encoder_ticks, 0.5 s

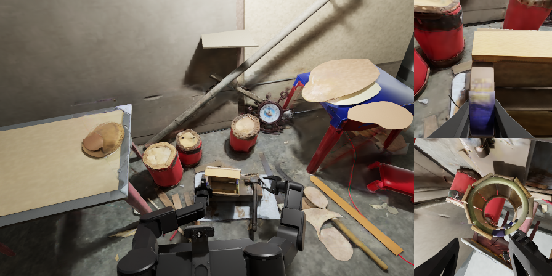R joints -28 33 -10 -61 -113 -74 61, 489 -379 289, 50 73 -47, -86 35 -37, 54. L joints 41 -9 -82 81 61 59 -6, 520 -25 260, 88 -17 -44, -17 -98 4, 24. Camera -94 -33 1430, 65 -1 -76, -5 -100 -3
1732,2422,1937,1357,767,1202,2737,54,2513,1946,1121,2965,2740,2724,1979,24

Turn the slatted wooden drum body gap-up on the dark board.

1733,2421,1942,1361,765,1204,2742,55,2626,2040,1101,2929,2820,2887,1758,0
